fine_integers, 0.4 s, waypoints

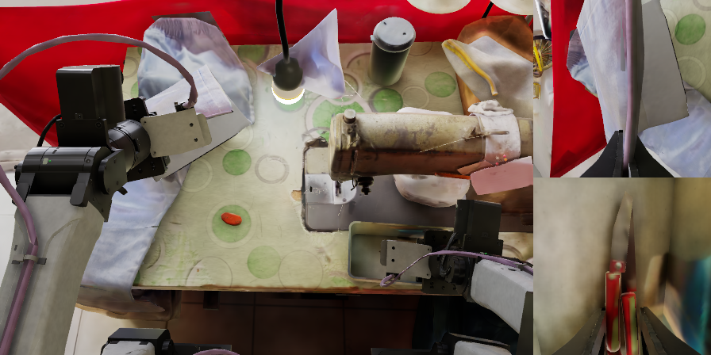R 199 -217 21, 34 15 -93, 94 -5 33, 20. L 321 215 279, 64 -3 -77, -75 -22 -62, 2. Camera -2 3 859, 39 7 -92, 3 -100 -6
19934,-21742,2067,21183,20705,5262,2015,32101,21489,27924,-20453,16456,-7681,156

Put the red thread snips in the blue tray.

20636,-21750,2536,20908,20612,5718,992,32104,21540,27898,-20430,16565,-7753,0
